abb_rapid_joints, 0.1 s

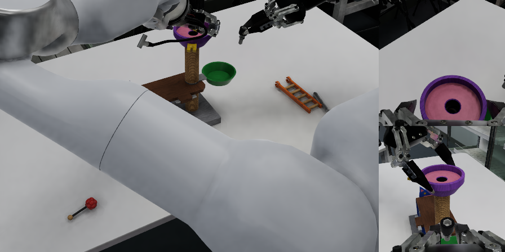R joints 52 30 -105 84 84 8 -48, 569 -160 204, 30 85 -43, 94 -33 0, 18. L joints -52 -58 86 -94 -114 29 -7, 606 -52 214, 46 -54 -70, -76 -65 1, 87. Camera -211 454 807, 64 -39 -66, -52 -85 0
T_ROB_R: MoveAbsJ [52.0,30.1,-105.0,83.9,83.9,8.0,-48.1], vmax, fine, tool0;
T_ROB_R: g_MoveTo 17.5;
T_ROB_L: MoveAbsJ [-52.4,-58.0,86.3,-94.3,-114.1,29.4,-6.5], vmax, fine, tool0;
T_ROB_L: g_MoveTo 87.3;

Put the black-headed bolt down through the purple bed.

T_ROB_R: MoveAbsJ [54.5,31.2,-104.2,84.9,84.7,4.1,-47.5], vmax, fine, tool0;
T_ROB_R: g_MoveTo 0.0;
T_ROB_L: MoveAbsJ [-53.1,-57.2,86.2,-95.0,-114.2,30.0,-6.4], vmax, fine, tool0;
T_ROB_L: g_MoveTo 87.8;
